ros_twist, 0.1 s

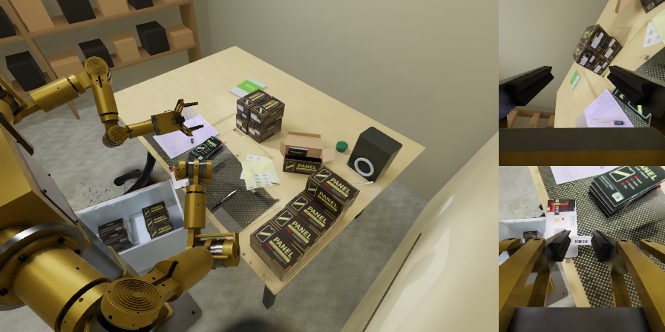R 447 90 42, 26 54 -80, 90 -43 1, 36. L 626 187 242, 95 3 -30, -24 -53 -82, 90. Camera 133 -643 983, 45 47 -76, 72 -69 0

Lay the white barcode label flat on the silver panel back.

right_twist: {linear: {x: -0.052, y: 0.026, z: -0.005}, angular: {x: 0.01, y: 0.04, z: -0.02}}
right_gripper: {position: 0.032}
left_twist: {linear: {x: 0.000, y: 0.000, z: 0.000}, angular: {x: 0.00, y: 0.00, z: 0.00}}
left_gripper: {position: 0.091}
